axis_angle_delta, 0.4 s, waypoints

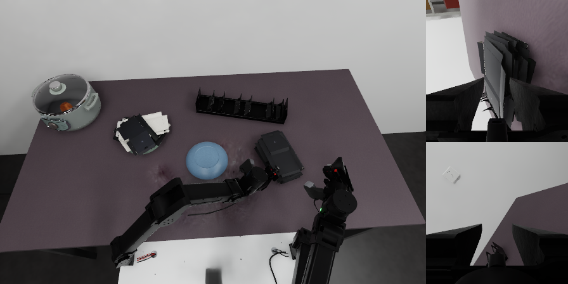R 224 -433 275, 88 -47 -5, -34 -55 -76, 44. L 278 -263 82, 47 -75 -46, -13 46 -88, 37. Camera -97 -3 986, 51 -1 -86, -3 -100 -1

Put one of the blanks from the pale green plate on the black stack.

right position: 0.0 0.0 0.0; rotation: 0.24 -0.42 0.88 0.1; gripper: 4.4
left position: -0.5 0.8 2.9; rotation: -0.53 -0.35 -0.78 0.4; gripper: 3.7
